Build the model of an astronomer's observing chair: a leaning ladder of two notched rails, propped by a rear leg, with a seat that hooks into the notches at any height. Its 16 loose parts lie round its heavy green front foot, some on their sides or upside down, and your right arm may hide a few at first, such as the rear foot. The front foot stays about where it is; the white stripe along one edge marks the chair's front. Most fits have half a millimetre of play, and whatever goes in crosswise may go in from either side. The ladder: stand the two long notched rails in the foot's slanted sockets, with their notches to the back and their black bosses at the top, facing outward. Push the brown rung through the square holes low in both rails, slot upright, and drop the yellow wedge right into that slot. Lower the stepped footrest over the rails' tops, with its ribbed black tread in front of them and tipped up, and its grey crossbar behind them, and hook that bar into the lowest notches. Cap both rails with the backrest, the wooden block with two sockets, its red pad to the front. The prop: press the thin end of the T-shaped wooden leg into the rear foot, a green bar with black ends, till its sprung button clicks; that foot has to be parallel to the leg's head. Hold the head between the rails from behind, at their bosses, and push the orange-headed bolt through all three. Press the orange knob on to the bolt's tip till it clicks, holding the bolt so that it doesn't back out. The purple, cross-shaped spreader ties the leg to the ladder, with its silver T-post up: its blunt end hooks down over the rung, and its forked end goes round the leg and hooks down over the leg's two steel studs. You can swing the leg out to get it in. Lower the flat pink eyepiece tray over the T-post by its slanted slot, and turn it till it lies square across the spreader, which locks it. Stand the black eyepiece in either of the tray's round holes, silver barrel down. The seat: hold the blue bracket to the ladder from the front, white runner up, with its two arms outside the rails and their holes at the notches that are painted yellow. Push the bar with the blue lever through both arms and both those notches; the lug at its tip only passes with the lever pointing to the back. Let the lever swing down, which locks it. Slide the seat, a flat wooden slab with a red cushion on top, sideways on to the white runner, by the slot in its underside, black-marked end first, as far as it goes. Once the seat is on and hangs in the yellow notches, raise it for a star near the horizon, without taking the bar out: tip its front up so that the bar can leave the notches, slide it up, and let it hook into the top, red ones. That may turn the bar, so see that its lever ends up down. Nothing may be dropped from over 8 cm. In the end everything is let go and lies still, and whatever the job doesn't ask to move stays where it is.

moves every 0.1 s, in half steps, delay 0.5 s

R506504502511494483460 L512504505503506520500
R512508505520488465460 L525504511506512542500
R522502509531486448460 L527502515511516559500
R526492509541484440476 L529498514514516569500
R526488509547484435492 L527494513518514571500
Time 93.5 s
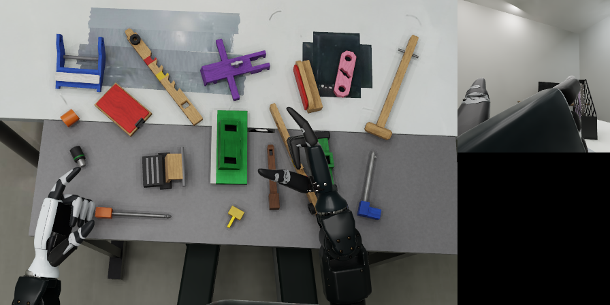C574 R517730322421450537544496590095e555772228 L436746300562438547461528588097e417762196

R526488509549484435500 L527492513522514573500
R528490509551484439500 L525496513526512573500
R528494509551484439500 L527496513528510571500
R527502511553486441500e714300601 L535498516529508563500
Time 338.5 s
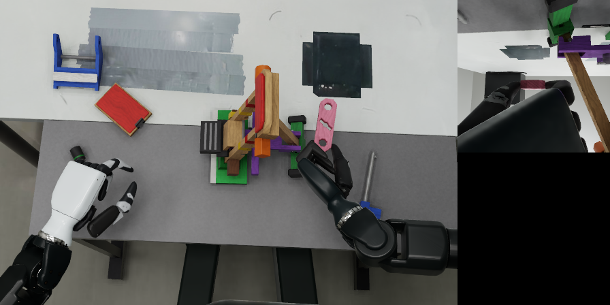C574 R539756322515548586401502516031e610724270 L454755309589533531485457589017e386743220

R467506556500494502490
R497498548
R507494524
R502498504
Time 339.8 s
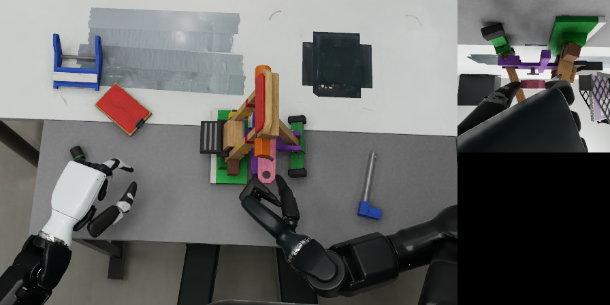C574 R514758310503550587400502503031e592733279 L454755309589533531485457589017e386743220

R504500542e499472518
R504500540502504502490e499472518
R503498528
R509502512502486498490
R510506501500472498490
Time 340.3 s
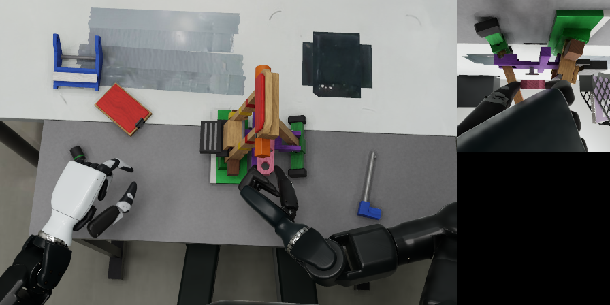C574 R514759315503550586400501503031e592731280 L454755309589533531485457589017e386743220

R526504509502470496490
R533502514504472496490
R533500516504472498490
R531502514502470498490
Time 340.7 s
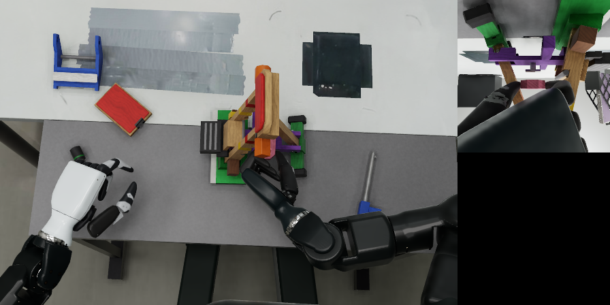C574 R514759321502550587400500502031e593726282 L454755309589533531485457589017e386743220

R531502514504470496490
R529502514504472496490
R525504515502472496490
R523504515504470498490
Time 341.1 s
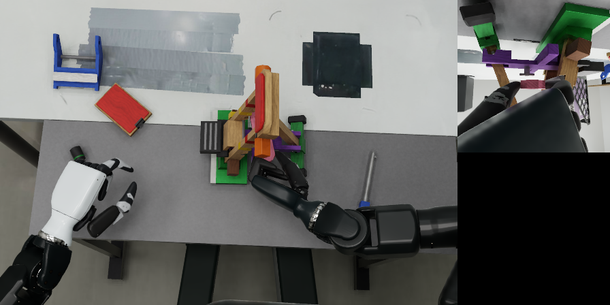C574 R515760321481551584402499478031e603719280 L454755309589533531485457589017e386743220

R519500513504484498490e511500489
R513502511e507508490
hold
R502504498
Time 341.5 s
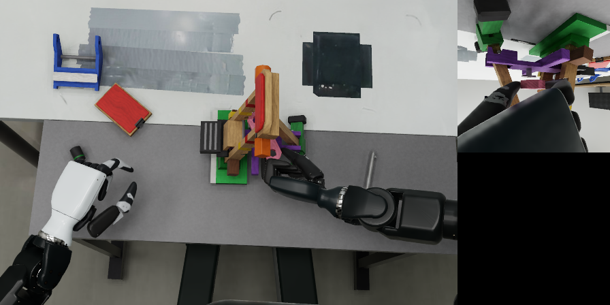C574 R518761321461551577411499455031e609712278 L454755309589533531485457589017e386743220

R500504498
hold
hold
hold
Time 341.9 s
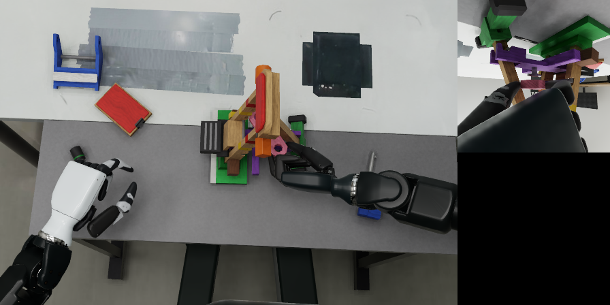C574 R521760323454550573415501447031e611711277 L454755309589533531485457589017e386743220

hold
R498500498
R496502496
R496504498
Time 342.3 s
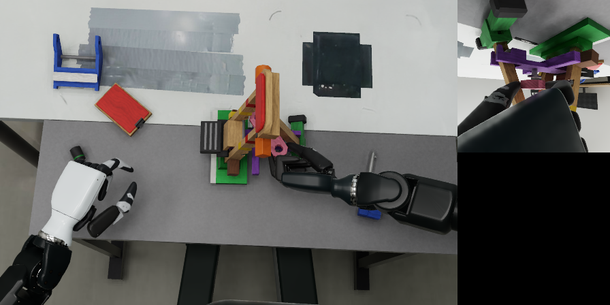C574 R521761323454550573415501447031e611711277 L454755309589533531485457589017e386743220

R498506500
R498506500e501520490
R498506500e501524488
R500510498
R500514498
R500510498
R498508498498498500490
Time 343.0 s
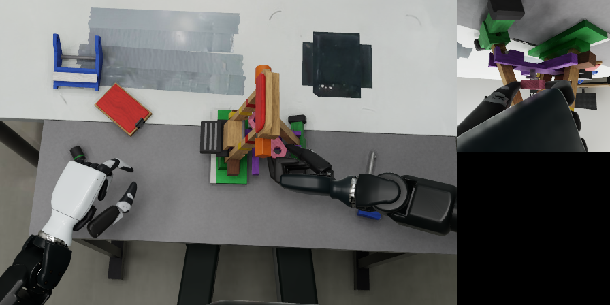C574 R520761323454550574416502446031e611712276 L454755309589533531485457589018e386743220

R498508500
R498508500e500518492
R500506500e502516492
R500504498
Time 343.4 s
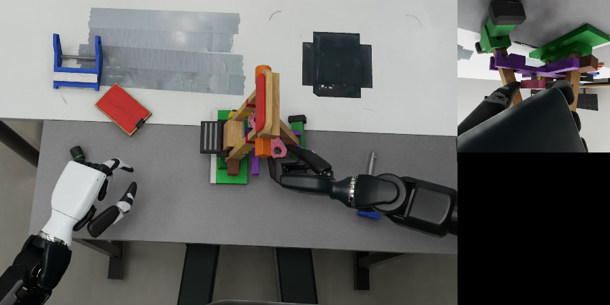C574 R521763323455550574415502447031e611715275 L454755309589533531485457589018e386743220

hold
hold
hold
R498502500500498502490
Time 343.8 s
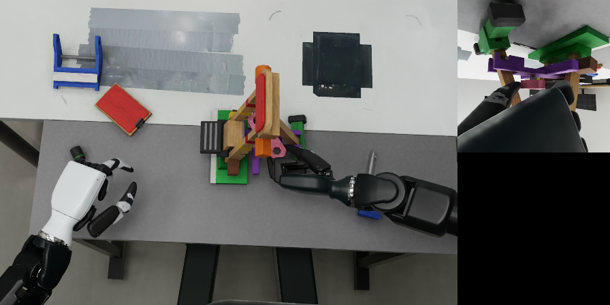C574 R520764323454550573416501446031e611716275 L454755309589533531485457589018e386743220

R498504500
R500506500
R498504500
R498506500
R498510498e499520490
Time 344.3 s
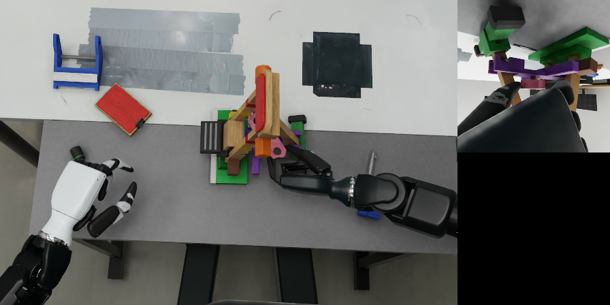C574 R521764323454551573416501446031e611717274 L454755309589533531485457589018e386743220

R500508498e499520490
R500506498
hold
hold
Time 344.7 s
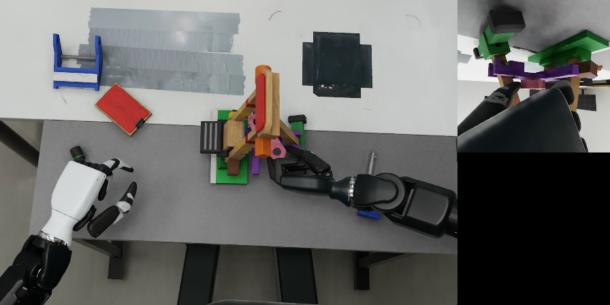C574 R521765323454551573416501446031e611718274 L454755309589533531485457589018e386743220

hold
hold
R496500498500510502490
R490498497500524502490
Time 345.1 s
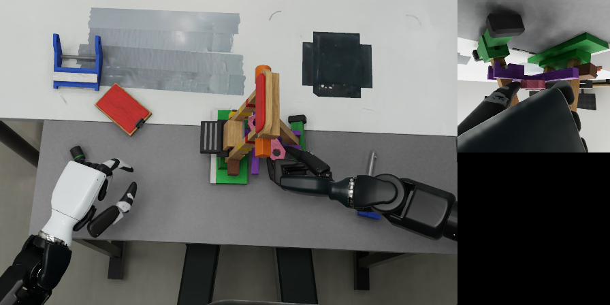C574 R520766323453550573416500446031e611721272 L454755309589533531485457589018e386743220

R487498491500528502490
R485498491500526502490
R485500491500526502490
R485498491498526504490
R485498491498526504490
R484500493498528502490
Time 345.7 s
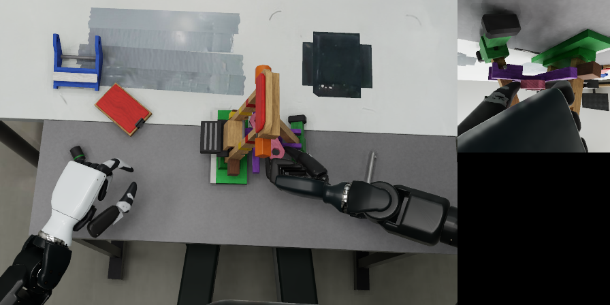C574 R520766323461550578411500455031e610723272 L454755309589533531485457589018e386743220

R484500495498528502490
R482500493498526502490
R482500493498526502490e451520523
R480500493498528502490e445514527
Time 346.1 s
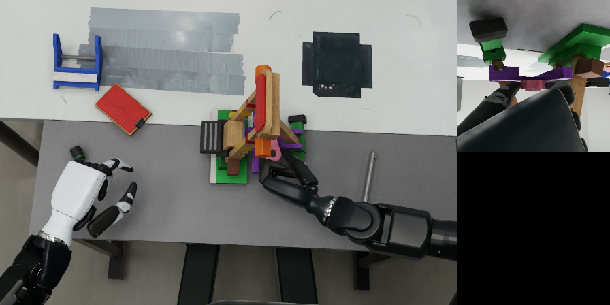C574 R518766322477549584404500474031e606729271 L454755309589533531485457589018e386743220

R484498497500514500490
R488498497
hold
hold
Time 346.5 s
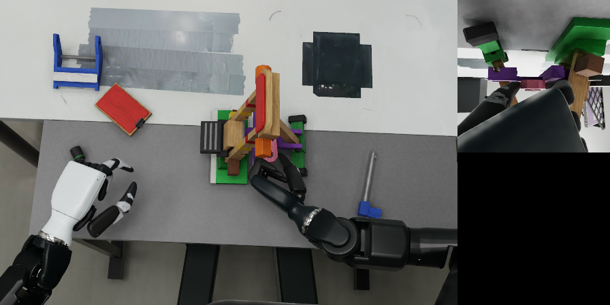C574 R516766322495549587400500494031e599736272 L454755309589533531485457589018e386743220

hold
hold
hold
hold
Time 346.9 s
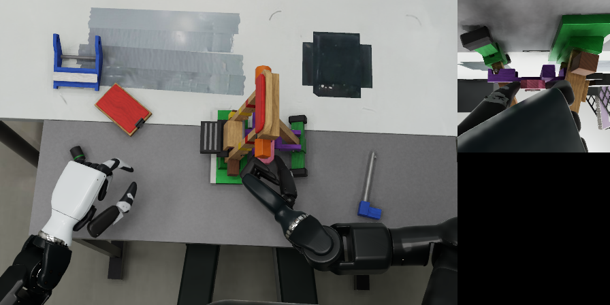C574 R514766322503549587400500504031e594737275 L454755309589533530485457589018e386743220

R500500498500500502521
R500500498500500502521
R500500498500500500515
R500502500500500500505
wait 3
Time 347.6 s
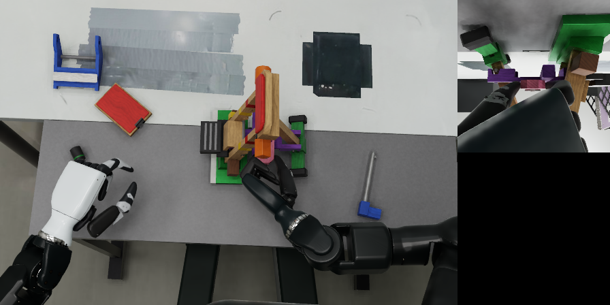C574 R514766321503549587400500504034e594737275 L454755309589533530485457589018e386743220

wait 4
R499484472498500502500 L477510513503510518517
R497470442 L451520529504522534517
R507466436486506529500 L424522546507530552510
R517472447471514556500e540514460 L417516552511534561500
R538480466467520564500e559512441 L419508554511536565500
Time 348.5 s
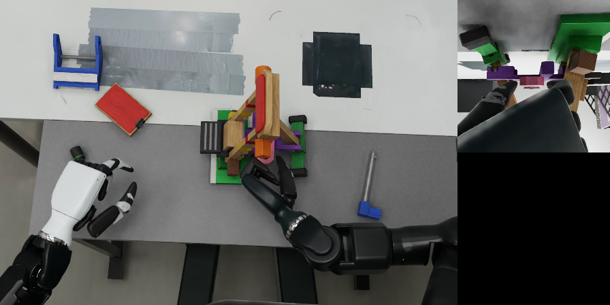C574 R514766321503549587400499504039e594737275 L454755309589533530485457589018e385742220

R551486477467520560500 L423504554511538565500
R561496485465522560500 L429498552511538565500
R564498491465522562500e561522395 L435498552513538563500e485372597
R570504494465522560500e554522387 L442502547513540561500e494340606
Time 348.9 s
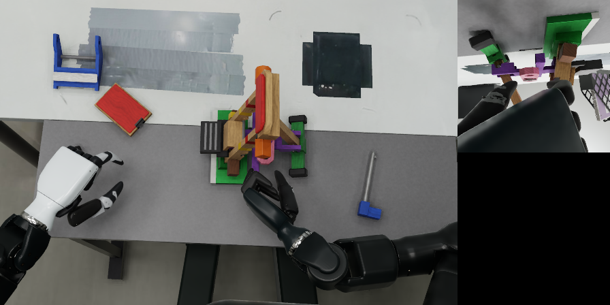C574 R514760312497555584401485506039e596739271 L445759313583553516512454588031e379733227

R574508494465526560500 L434508542512542569500
R576510498465526560500 L436518541514544571500
R574508498465522560500 L444522543514544569500
R578508500465522560500 L466530534511532552500
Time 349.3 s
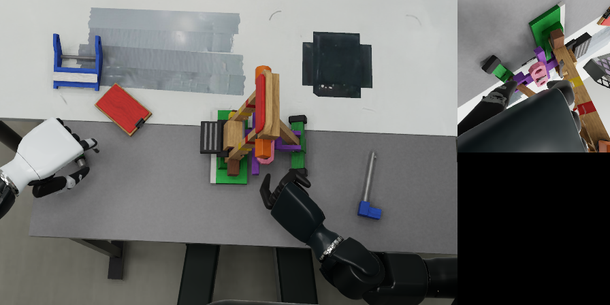C574 R521755308477567570420446526039e607741259 L431763320554584501554464576031e375718242

R578506498467522560500e513510403 L493534526507518526500
R580506500467522558500e503512404 L507524512504508508500
R578508496465522560500 L502514500e511484517
R572506496469520554500 Le509474516
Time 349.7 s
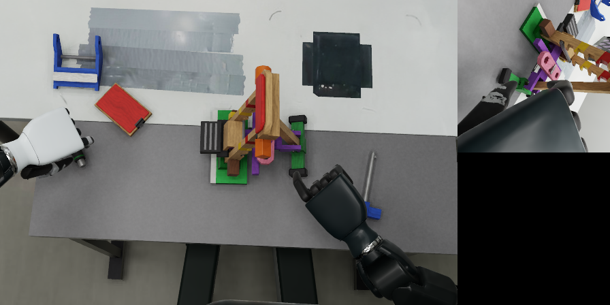C574 R532755307453567557456426551039e615744240 L422769325518598497581487558031e376700257

R566502495474518547500e493508436 L496498502
R560498495480514539500e489508445 L500494506
R552500491482512535500 L500496504
R530504492489506519500 Le507484510
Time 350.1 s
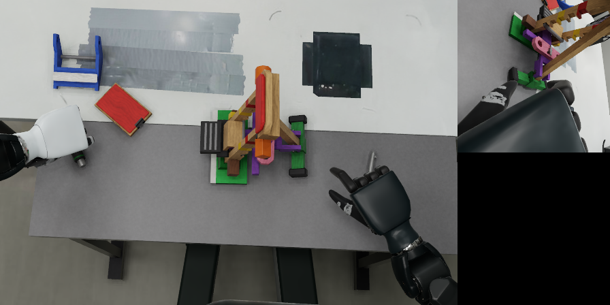C574 R547754308433554550499431572039e618744223 L420774329500600500588500547031e380696265

R512502495 Le507484510
hold
R498496500
R498496500
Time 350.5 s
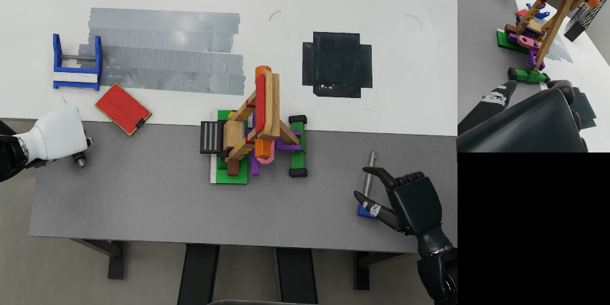C574 R559754307423538550528449581039e618745212 L419775329499600500588501547031e381693267

R500496500
R500496500
hold
hold
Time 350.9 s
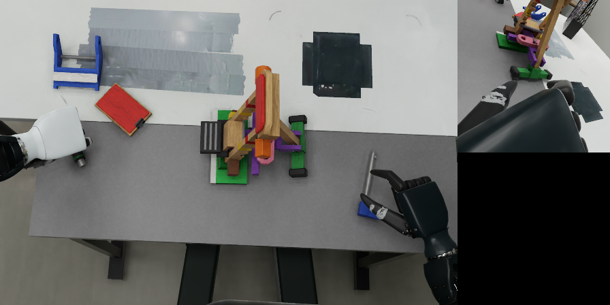C574 R562755307422537551532453583039e618745209 L419775329499600500588501547031e381692267

hold
L500512498
L502522498
L502526496
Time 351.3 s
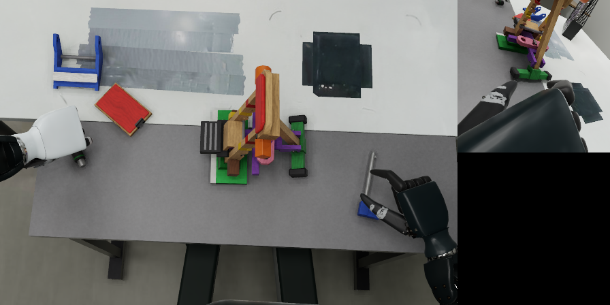C574 R562754307422536550532453583039e618745209 L419774329499600500588501547031e381691268

L500524494
L498522494e511496515
L498520496e513492519
L496518498
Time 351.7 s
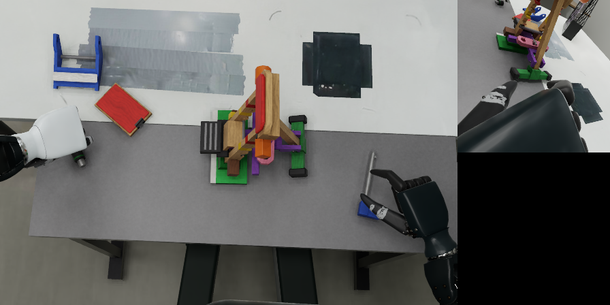C574 R561754307421536550532453583039e618745209 L420775329500600501588500547031e382691268

L500508504
L500508502
L500510500
L500508498
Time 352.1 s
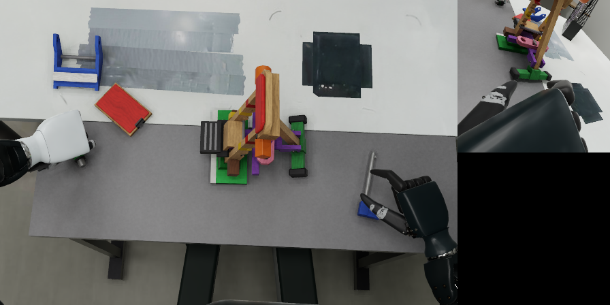C574 R561754307421536550532453583039e618745209 L420780328500600500588500547031e383693269

L500506498e506496508
L498504498e506494508
hold
hold
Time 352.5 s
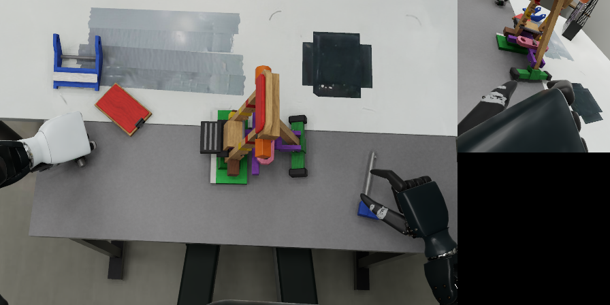C574 R561754307421536550532453583039e618745209 L420781329500600500588500547031e384693271

hold
hold
L500502500498500500465
L500500500498500500465
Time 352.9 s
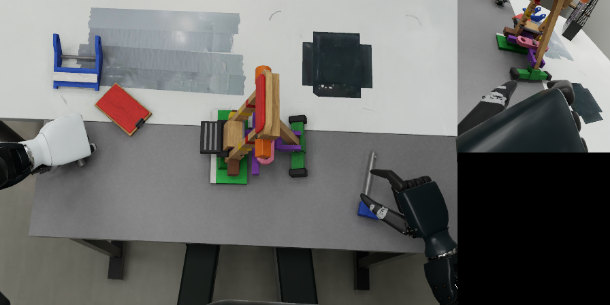C574 R561754307421536550532453583039e618745209 L419782328500600500588500547031e385693272

L500500500500500500485
L500500498500500500485
L500502496498500500485
hold
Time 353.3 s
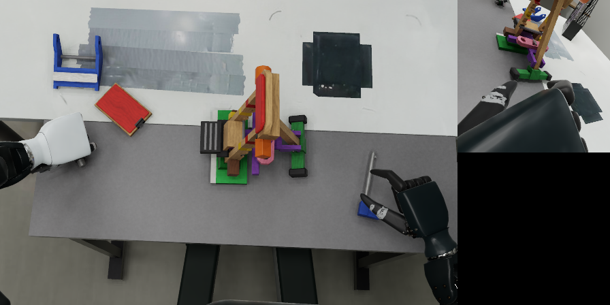C574 R561754307421536550532453582039e618745209 L419782328500600500588500547026e385692272

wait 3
L502466498500498498490
L504434496498498494490
L541426484490488468490
L579432474483478447490
L606448458477478443490
L614460450475478447490
